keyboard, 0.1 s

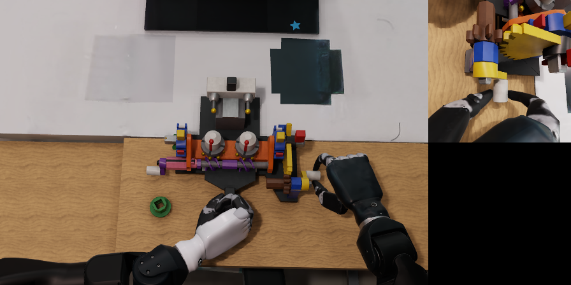R 189 1072 330, -49 82 30, 2 -34 94, 16, tips 10 95 161, 10 137 176, -5 100 117, -19 108 113, -38 117 111. L 29 1068 287, 0 46 89, 100 5 -3, 19, tips 11 104 158, 12 151 161, 26 112 111, 34 109 111, 57 108 108. Camera 1117, 0 94 35, 100 0 0

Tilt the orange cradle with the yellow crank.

R> x16 L> f1 w2 x19
